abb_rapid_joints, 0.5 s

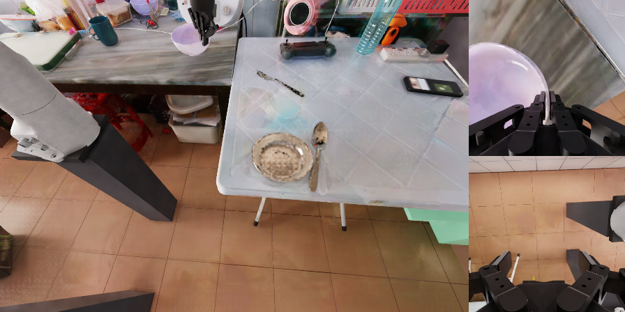R joints -1 -39 0 -154 1 112 46, 321 -252 299, -5 1 -100, -100 4 5, 85. L joints 39 13 6 -134 20 145 -67, 351 629 110, -15 16 -98, 74 -64 -22, 5. Camera 521 -70 441, -7 54 -84, 100 7 -3
T_ROB_R: MoveAbsJ [-1.0,-39.4,0.4,-154.3,1.0,112.0,46.0], vmax, fine, tool0;
T_ROB_R: g_MoveTo 85.0;
T_ROB_L: MoveAbsJ [38.7,12.9,5.5,-133.6,20.1,144.7,-67.0], vmax, fine, tool0;
T_ROB_L: g_MoveTo 4.8;

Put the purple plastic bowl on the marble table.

T_ROB_L: MoveAbsJ [39.1,16.8,6.3,-132.0,18.8,144.9,-70.7], vmax, fine, tool0;
T_ROB_L: g_MoveTo 0.0;
